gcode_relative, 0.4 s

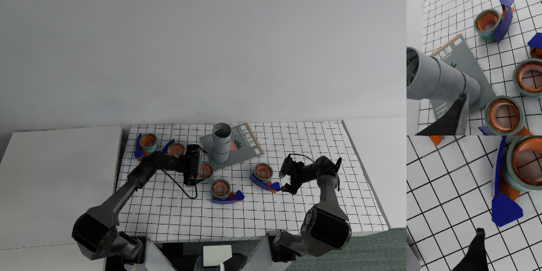R 241 -337 139, 14 29 -95, 88 -47 -2, 72. L 267 16 254, 23 -72 -66, -90 10 -43, 97. Camera -95 20 1066, 52 -1 -85, -1 -100 0

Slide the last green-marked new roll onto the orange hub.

T1 G91 G1 X-0.1 Y-0.2 Z0.4 A0.0 B0.0 C0.0 S72.5
T2 G91 G1 X0.0 Y0.0 Z0.0 A0.0 B0.0 C0.0 S97.8
